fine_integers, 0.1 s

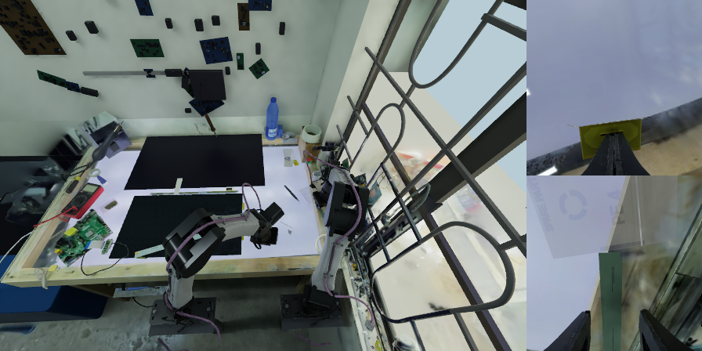R 393 -337 30, 2 -1 -100, 29 -96 1, 31. L 241 -81 16, 10 -23 -97, -23 -95 20, 0. Camera -92 -28 878, 62 -4 -79, -4 -100 2
39347,-33697,3030,30950,4622,301,3126,24060,-8108,1565,29020,-3168,1883,0

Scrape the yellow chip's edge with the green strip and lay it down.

39043,-33592,997,31106,4508,-173,3200,23853,-7754,1369,29148,-3159,1762,0
